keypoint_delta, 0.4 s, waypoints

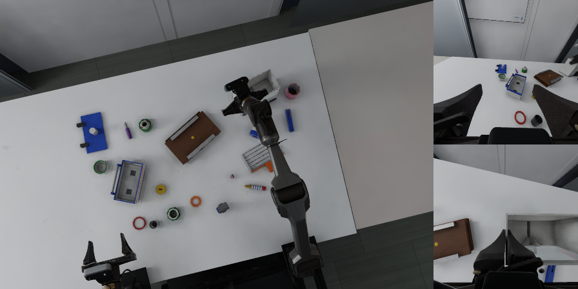R 73 1384 370, -21 89 41, 89 0 46, 3. L -347 1289 -108, -23 25 94, 97 -4 24, 100. Camera 1499, 0 99 15, 100 0 0

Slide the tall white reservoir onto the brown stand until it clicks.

R493433479491492511483494507 L491473545501532491501532489
